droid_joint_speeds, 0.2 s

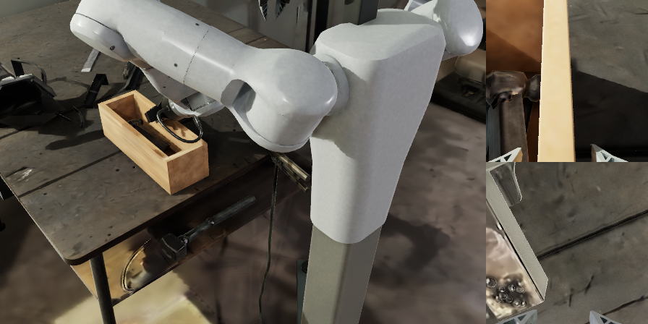R joints 52 -59 -56 -89 24 -31 65, 471 -213 588, 16 -7 -98, 42 91 1, 23. L joints -26 -59 58 -119 -137 -27 47, 487 131 418, 77 0 -64, 0 -100 0, 31. Camera -446 660 1107, 60 -51 -62, -65 -76 0

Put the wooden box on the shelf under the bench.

[0.00, 0.00, 0.00, 0.00, 0.00, 0.00, 0.00, 0.73, 0.11, -0.05, 0.01, 0.08, 0.03, -0.06, -0.02, 0.61]
